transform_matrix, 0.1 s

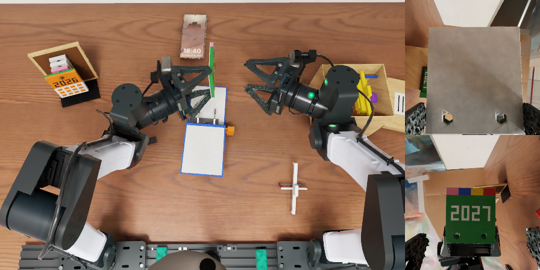R 372 -83 230, 48 87 -12, -6 -10 -99, 93. L 357 11 231, 47 -88 3, 12 9 99, 79. Camera 3 20 883, 34 0 -94, 0 -100 0
right matrix: 0.874 -0.058 0.483 0.372 -0.486 -0.102 0.868 -0.083 -0.001 -0.993 -0.117 0.230; gripper: 0.093
left matrix: 0.877 0.115 0.467 0.357 0.459 0.090 -0.884 0.011 -0.144 0.989 0.026 0.231; gripper: 0.079

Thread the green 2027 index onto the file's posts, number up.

right matrix: 0.864 -0.148 0.482 0.380 -0.494 -0.062 0.867 -0.074 -0.099 -0.987 -0.126 0.223
left matrix: 0.883 0.157 0.443 0.350 0.438 0.068 -0.896 0.008 -0.171 0.985 -0.009 0.215; gripper: 0.038
